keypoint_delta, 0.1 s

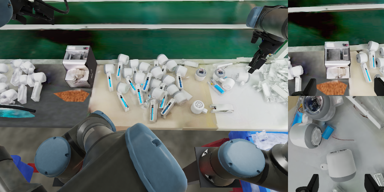R 559 674 563, -19 96 -21, 46 28 85, 71. L -340 336 477, 1 87 49, 100 0 -2, 88. Camera 764, 0 86 51, 100 0 0

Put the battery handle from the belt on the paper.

R501499503498499497504501504
